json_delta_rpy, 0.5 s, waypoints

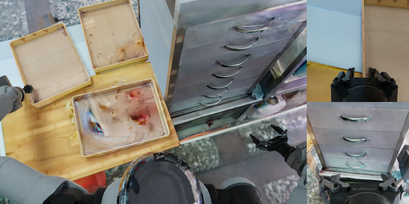R 295 -460 147, 74 31 -59, 38 -93 -2, 102. L 554 606 40, 52 16 -84, 44 -89 10, 39. Camera 1 13 1232, 37 -2 -93, -3 -100 1

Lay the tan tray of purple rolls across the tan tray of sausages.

{"left": {"position": {"x": 38.7, "y": 15.3, "z": 7.9}, "rotation": {"roll": -1.4, "pitch": 2.7, "yaw": -0.7}}}
